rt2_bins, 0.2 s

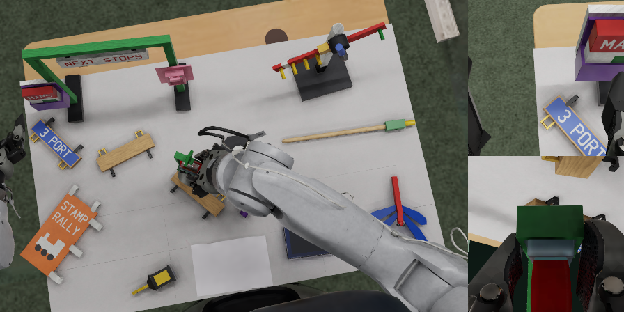R 400 72 88, 28 42 -87, -83 56 0, 35. L 526 397 183, 89 -6 -45, -5 -100 2, 74. Camera 225 27 1186, 17 -3 -99, -17 -98 0

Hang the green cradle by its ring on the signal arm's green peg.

0 132 104 131 128 128 114 227 128 128 128 128 128 128 99
